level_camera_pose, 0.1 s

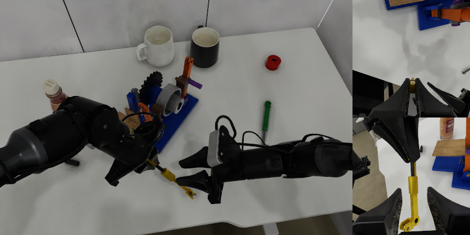R 17 569 199, -90 43 3, 15 24 96, 36. L -51 546 213, 33 94 8, 65 -29 71, 7. Camera 687, 0 86 50, 100 0 0
R504642300410543503515524596036 L487636303533594508565471571007

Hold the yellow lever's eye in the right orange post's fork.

R504642300410543503515524596037 L487637303533594508565471571000
